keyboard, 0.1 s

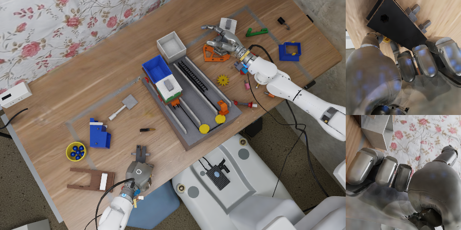R 135 1040 584, -99 -8 -12, 15 -49 -86, 95, tips -76 -108 235, -75 -223 234, -29 -143 139, -8 -143 134, 11 -149 126. L -93 1196 39, 0 100 1, 4 -1 100, 19, tips -61 153 219, -62 182 221, -33 153 124, -12 156 120, 8 161 112. Camera 1205, 0 97 24, 100 0 0

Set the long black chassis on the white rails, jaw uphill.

L> f1 x9 thumb 1 1 -1 index 1 -2 -1
